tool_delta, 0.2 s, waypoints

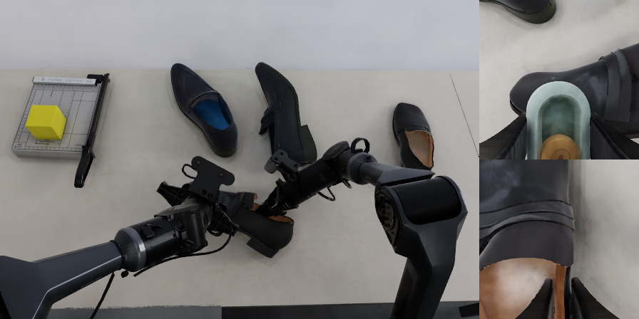R 82 819 303, -70 67 -25, 39 65 65, 13. L -45 726 287, 8 85 53, 87 20 -46, 42. Camera 859, 3 88 47, 100 -4 0

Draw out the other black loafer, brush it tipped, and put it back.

R500500500500500501487 L498554488504508512458
